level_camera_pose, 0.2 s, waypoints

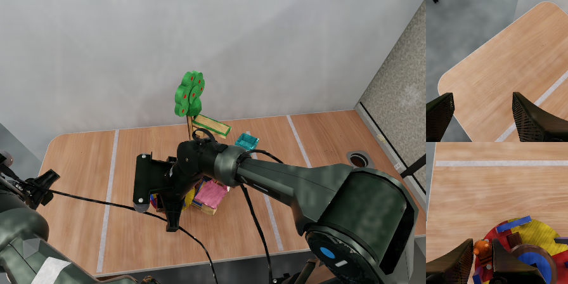R -121 553 227, -45 89 -5, -11 1 99, 17. L -366 457 174, -44 85 29, 54 -1 84, 58. Camera 657, 0 80 60, 100 0 0
R470638307455589495489501599017 L409614294456585529554499584058

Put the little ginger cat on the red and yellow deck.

R470638307455589495489500599030 L409615295458585530556499583055
